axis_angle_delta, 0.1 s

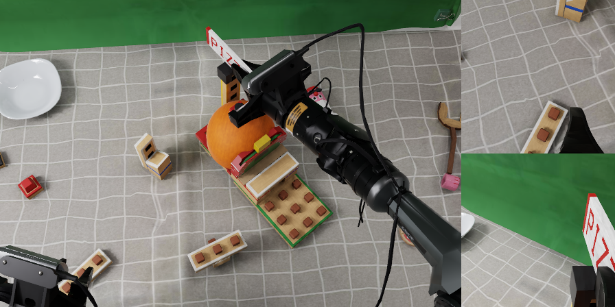R 530 -6 207, 78 56 -28, 58 -82 0, 6. L 242 250 173, 66 -24 -71, -35 -94 -1, 34. Camera 94 41 929, 38 -3 -92, -7 -100 0

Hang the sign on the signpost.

right position: -0.1 0.0 -0.3; rotation: 0.60 -0.80 0.03 0.6; gripper: 0.0
left position: 0.0 0.0 0.0; rotation: 0.68 -0.72 0.13 0.1; gripper: 3.3
